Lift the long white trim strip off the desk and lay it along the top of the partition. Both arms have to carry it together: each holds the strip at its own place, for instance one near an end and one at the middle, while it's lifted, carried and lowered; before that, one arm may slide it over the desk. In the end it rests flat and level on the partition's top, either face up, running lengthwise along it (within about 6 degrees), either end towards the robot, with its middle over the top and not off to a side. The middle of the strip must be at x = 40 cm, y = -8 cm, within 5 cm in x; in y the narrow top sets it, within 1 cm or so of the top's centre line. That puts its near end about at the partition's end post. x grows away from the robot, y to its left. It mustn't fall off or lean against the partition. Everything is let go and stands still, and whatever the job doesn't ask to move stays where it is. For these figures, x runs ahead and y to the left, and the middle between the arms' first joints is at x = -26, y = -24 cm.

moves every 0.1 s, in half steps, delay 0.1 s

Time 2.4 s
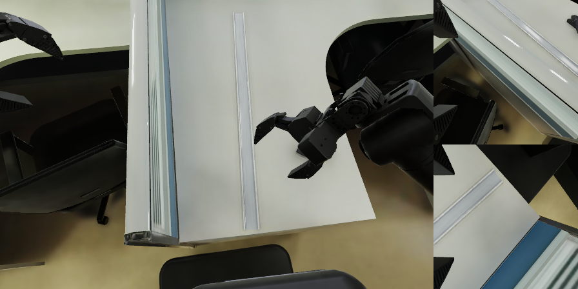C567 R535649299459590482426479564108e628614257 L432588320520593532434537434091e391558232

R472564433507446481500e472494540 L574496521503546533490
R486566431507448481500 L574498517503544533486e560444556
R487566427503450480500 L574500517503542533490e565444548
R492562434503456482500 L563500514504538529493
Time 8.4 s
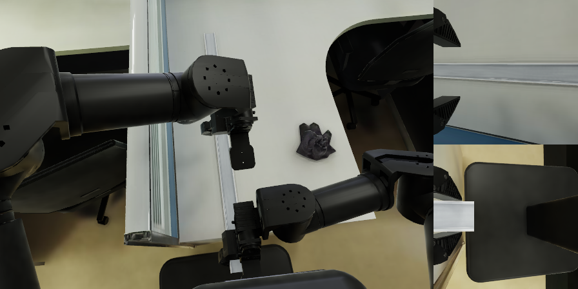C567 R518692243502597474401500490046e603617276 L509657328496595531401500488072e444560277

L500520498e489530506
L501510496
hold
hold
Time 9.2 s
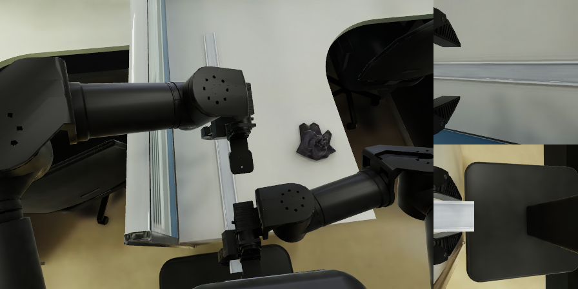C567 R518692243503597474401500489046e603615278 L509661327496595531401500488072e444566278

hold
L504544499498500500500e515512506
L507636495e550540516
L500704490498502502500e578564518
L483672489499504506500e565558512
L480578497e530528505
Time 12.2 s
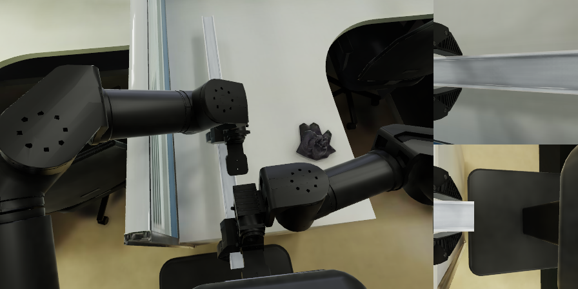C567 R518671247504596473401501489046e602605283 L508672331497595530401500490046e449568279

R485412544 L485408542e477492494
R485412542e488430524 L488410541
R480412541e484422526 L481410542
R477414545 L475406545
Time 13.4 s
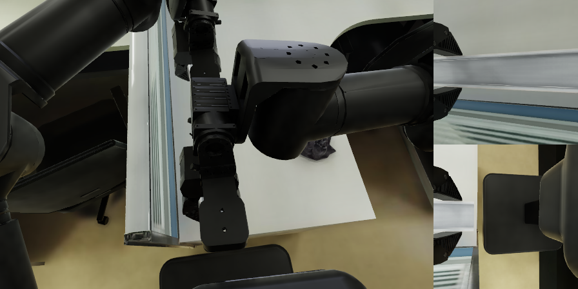C567 R501619266504596474401500488046e585571293 L491620350497595530401500490046e445556275

R447420514e446426494 L447416516502498500490
R441428517 L441420517
R430444509 L430440509
R421456502 L424454505
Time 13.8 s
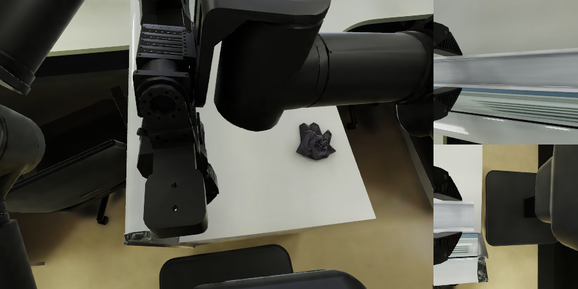C567 R490604269503596474401500488046e574560292 L480604352496595530401500490046e447553274

R424476496e426456481 L426474497
R428490493e435458478 L430488495
R442508493 L444504494
R453520493 L454516495
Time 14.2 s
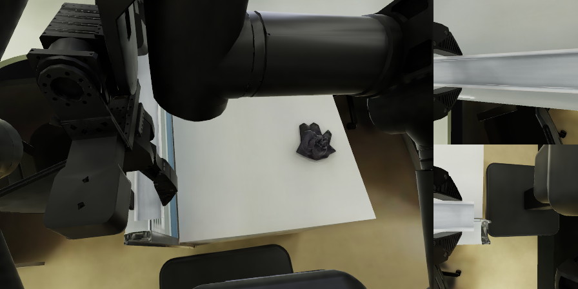C567 R475600268503597474401499488046e560554290 L465600352496595531401500489046e441552273

R470524495 L470522495
R482526497e485480490 L482524497
R492522499e496470487 L492518499
R498514500 L498512500
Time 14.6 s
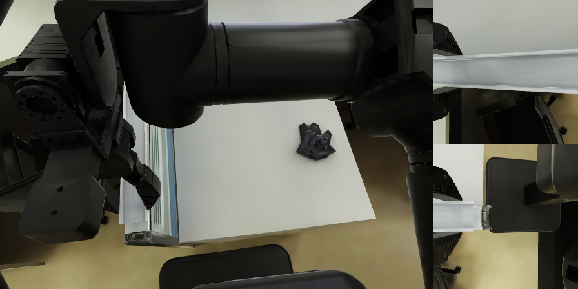C567 R469604268502596474401499488046e555553288 L459605351496595531401499489046e434553271

R500506500 L500504500
hold
hold
hold
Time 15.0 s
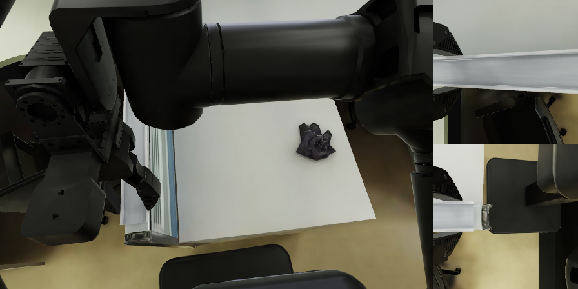C567 R469605267503597474401500488046e555551287 L459606351497595531401500489046e433553271

R500506500 L502506500
R500514500 L502512500
R500516500 L502514500
R502514498e501480492 L502514500
R502510498e500474490 L502510500
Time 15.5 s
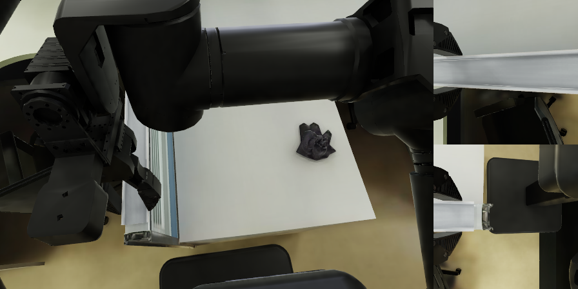C567 R469608268503597474401499488046e555551287 L459608351496595531401499489046e432554271

R504506501 L504504501
R502502500500498498530 L500502500500498500531
R500500498500500498530 L500500500500500500531
R498500500500500500525 L500500500500500500526
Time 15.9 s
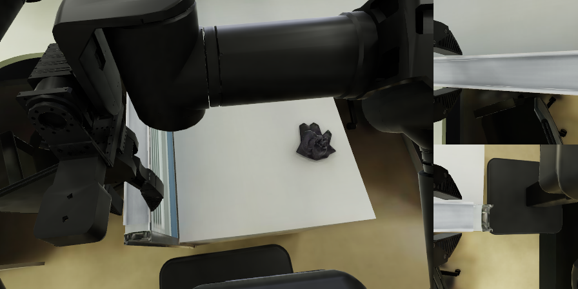C567 R469609267504597474401500487057e555548286 L459609351496595531401500489057e432554271

R500500502500500500509 L500500500500500500511
hold
hold
hold
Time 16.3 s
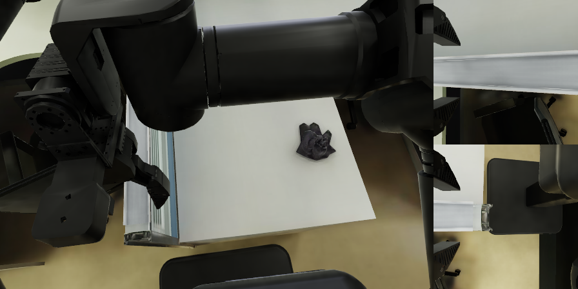C567 R469609267504597474401500487074e555548286 L459609351496595531401500489075e432554271

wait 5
R500494500 L500494500
R500490500 L500488500
R500476500 L496474499
R502464500 L494462497
R505456505e508466487 L491454495
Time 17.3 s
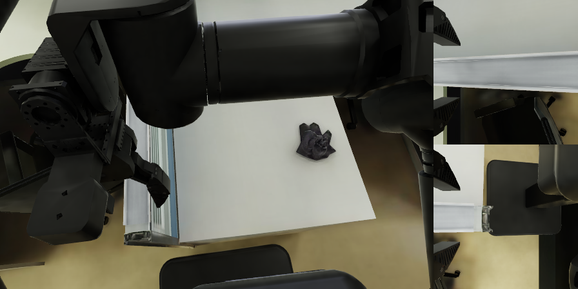C567 R470606268504596474401501487074e555547286 L459605350497595530401500489075e433553271

R509454507e512464486 L487452492
R516458517 L480456487
R520462515 L478458483
R520468515 L475468478
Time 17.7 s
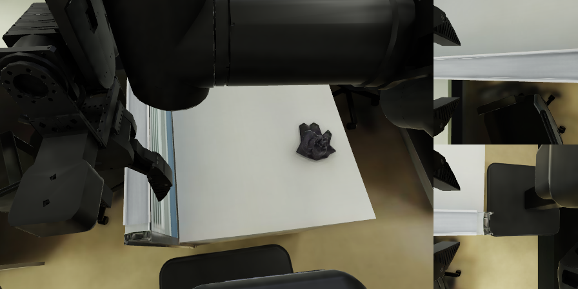C567 R472598269504596474401501487074e557542284 L457596348497595531401500489075e433550269

R518474513 L477476478
R515484510e518476491 L482484483
R509488505e512472488 L489490490e494480487
R507494507 L495498495e501484492
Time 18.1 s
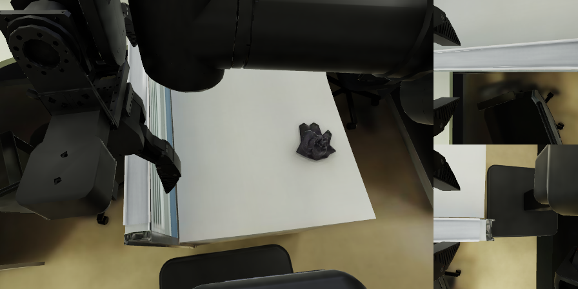C567 R475594271504596474401500487074e560540283 L453592344497595531401500489075e429547266

R502496502 L494498499
R500498500
hold
hold
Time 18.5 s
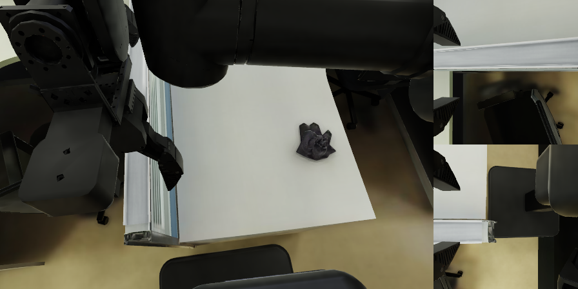C567 R476594272504597474401501487074e560538282 L452591344496595531401500489075e429545265

hold
hold
hold
hold
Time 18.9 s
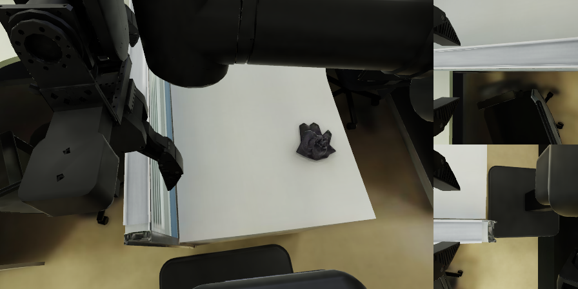C567 R476594272504597474401500487074e560538282 L452591344496595531401500489075e429545265

hold
hold
hold
hold
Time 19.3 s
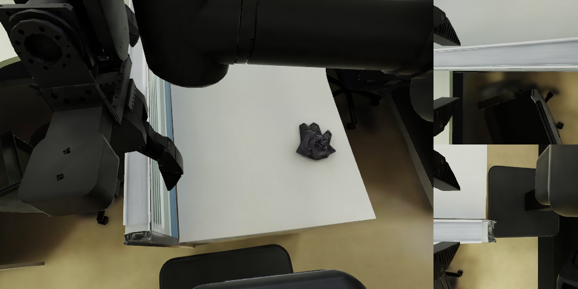C567 R476594272504597474401500487074e560538282 L452591344496595531401500489075e429545265

hold
hold
hold
hold
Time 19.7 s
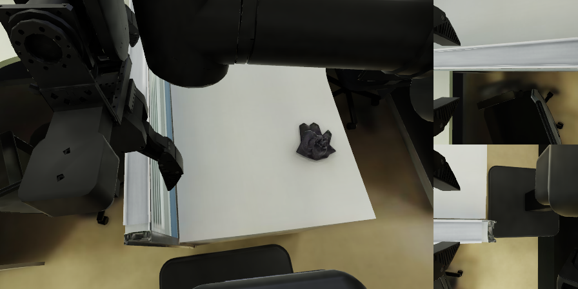C567 R476594272504597474401500487074e560538282 L452591344496595531401500489075e429545265

done
